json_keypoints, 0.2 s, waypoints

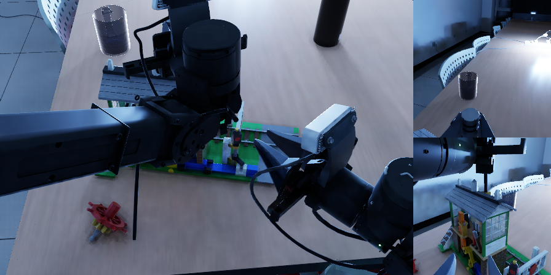R 331 -73 194, 73 68 6, 68 -73 -4, 24. L 487 59 275, 94 33 -1, 33 -94 0, 13. Camera -55 22 601, 70 -2 -72, -3 -100 0
{"right": {"points": [243.4, -154.7, 187.0, 316.0, -57.0, 194.7, 346.1, -89.0, 192.9]}, "left": {"points": [373.9, 19.5, 276.5, 492.5, 43.9, 275.3, 481.7, 74.6, 275.3]}}

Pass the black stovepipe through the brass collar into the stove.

{"right": {"points": [243.4, -154.7, 187.0, 316.1, -57.0, 194.6, 346.1, -89.0, 192.7]}, "left": {"points": [374.9, 19.6, 262.9, 491.5, 49.8, 261.9, 484.9, 68.7, 261.8]}}
